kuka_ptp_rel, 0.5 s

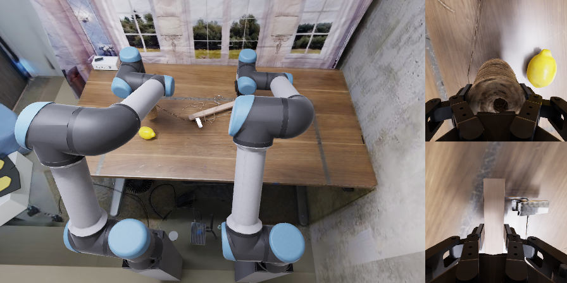R joints -182 -48 79 -121 -89 65, 725 -143 51, 1 1 -100, -93 -38 -1, 27. L joints -187 -67 96 -119 -91 93, 623 309 127, 0 -2 -100, -99 17 0, 64. Camera -152 -6 1080, 52 0 -86, 2 -100 1

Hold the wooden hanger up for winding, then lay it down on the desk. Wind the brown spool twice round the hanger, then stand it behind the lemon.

R: PTP_REL {A1 -0.17, A2 0.83, A3 0.47, A4 -1.21, A5 0.01, A6 -0.37}
R: GRIP(0.3)
L: PTP_REL {A1 -0.29, A2 1.43, A3 1.47, A4 -2.70, A5 0.79, A6 -0.41}
L: GRIP(24.4)
